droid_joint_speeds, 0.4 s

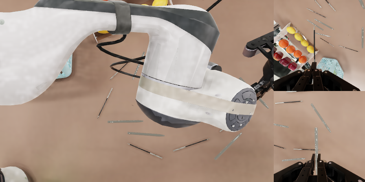R joints 11 0 24 -148 20 145 -16, 326 -259 102, -16 13 -98, 55 -81 -19, 8. L joints -46 24 -32 -103 54 90 7, 342 64 253, 58 48 -66, -81 35 -47, 2. Camera 7 -2 851, 39 14 -91, 8 -99 -12

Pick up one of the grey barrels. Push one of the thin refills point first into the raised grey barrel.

[-0.09, 0.33, -0.15, 0.41, 0.37, -0.53, -1.93, 1.00, 0.00, 0.05, -0.01, 0.05, 0.01, -0.01, 0.00, 0.99]
